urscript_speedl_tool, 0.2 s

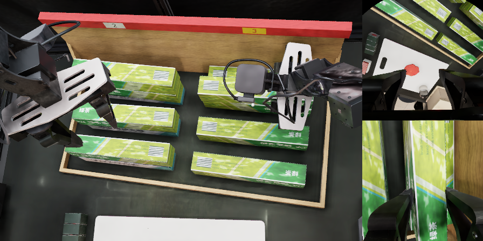R 26 772 294, -33 90 29, 15 -25 96, 37. L -246 541 166, 11 99 -10, 91 -6 41, 52. Camera 850, -20 93 30, 98 21 0

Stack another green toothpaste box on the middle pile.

speedl(in_tool([0.000, 0.000, 0.000, 0.00, 0.00, 0.00]), a=5) # right
rq_move(139) # right
speedl(in_tool([0.002, 0.002, -0.005, -0.01, -0.24, -0.85]), a=5) # left
rq_move(2) # left
